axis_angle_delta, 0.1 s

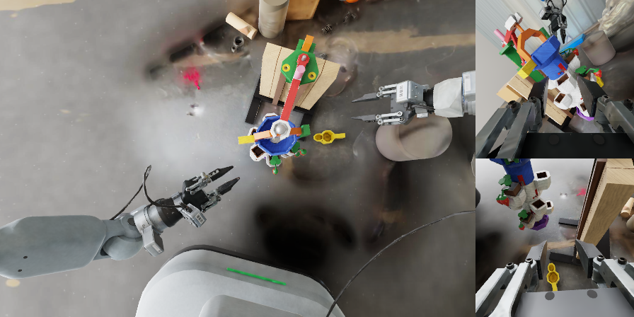R 509 -143 286, -13 75 -65, 99 17 0, 40. L 284 116 302, 69 -72 -6, -58 -50 -64, 38. Camera 289 69 967, 5 7 -100, 23 -97 -5

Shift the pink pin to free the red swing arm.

right position: 0.2 1.5 3.7; rotation: 0.69 -0.66 0.30 0.5; gripper: 4.1
left position: 0.7 0.5 1.7; rotation: 0.34 -0.87 -0.36 6.8; gripper: 3.8
